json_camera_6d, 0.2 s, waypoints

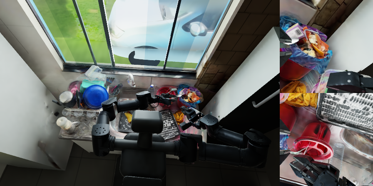R 339 129 1188, -37 -34 86, -38 -79 -48, 29. L 288 43 1253, 89 -2 45, -6 98 16, 17. Camera 1385, 1 -53 -85
{"right": {"position": [0.339, 0.129, 1.188], "rotation": [-0.849, 0.503, -0.163, -0.379, -0.794, -0.475], "gripper": 0.029}, "left": {"position": [0.288, 0.043, 1.253], "rotation": [0.444, 0.173, -0.879, -0.060, 0.985, 0.164], "gripper": 0.017}}

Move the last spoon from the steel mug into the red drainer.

{"right": {"position": [0.339, 0.129, 1.188], "rotation": [-0.849, 0.503, -0.164, -0.379, -0.794, -0.475], "gripper": 0.030}, "left": {"position": [0.286, 0.046, 1.261], "rotation": [0.447, 0.174, -0.878, -0.061, 0.985, 0.163], "gripper": 0.000}}
